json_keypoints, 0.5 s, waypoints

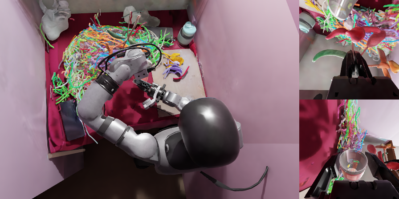R 280 105 94, 57 81 -18, 0 21 98, 59. L 369 125 231, 64 -2 -76, -21 96 -20, 3. Camera 29 187 852, 22 -16 -96, -14 -98 13
{"right": {"points": [212.0, 8.3, 115.7, 279.8, 96.4, 55.6, 280.0, 113.4, 133.2]}, "left": {"points": [291.7, 127.6, 322.6, 366.6, 136.2, 228.5, 371.4, 113.7, 233.3]}}

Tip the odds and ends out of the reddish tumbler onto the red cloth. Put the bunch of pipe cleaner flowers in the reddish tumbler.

{"right": {"points": [215.4, 7.4, 109.6, 292.8, 91.3, 59.4, 278.6, 114.2, 121.7]}, "left": {"points": [287.7, 129.2, 328.6, 368.3, 126.0, 239.1, 374.1, 108.7, 247.3]}}
